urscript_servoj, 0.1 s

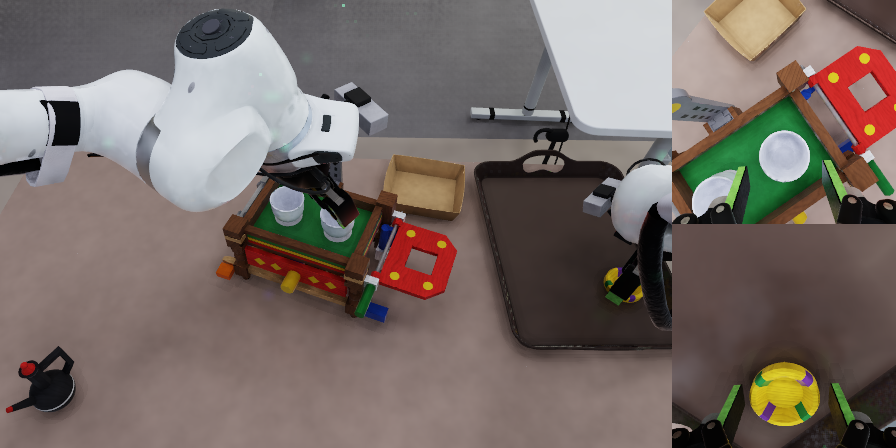R joints -35 -1 23 -138 3 138 -60, 481 -515 21, 0 0 -100, 74 -68 0, 80. L joints -30 3 -11 -115 -3 140 13, 495 -29 184, 23 -28 -93, -77 -64 0, 69. Camera 12 -52 743, 63 2 -78, 3 -100 0
servoj([-0.6034, -0.0223, 0.4024, -2.4094, 0.0457, 2.4081, -1.0494]) # right
rq_move(21) # right
servoj([-0.5228, 0.0574, -0.1941, -2.0072, -0.0530, 2.4407, 0.2305]) # left
rq_move(54) # left

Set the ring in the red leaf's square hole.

servoj([-0.6042, -0.0292, 0.4021, -2.4105, 0.0495, 2.4028, -1.0514]) # right
rq_move(141) # right
servoj([-0.5212, 0.0454, -0.1945, -2.0039, -0.0616, 2.4258, 0.2363]) # left
rq_move(53) # left
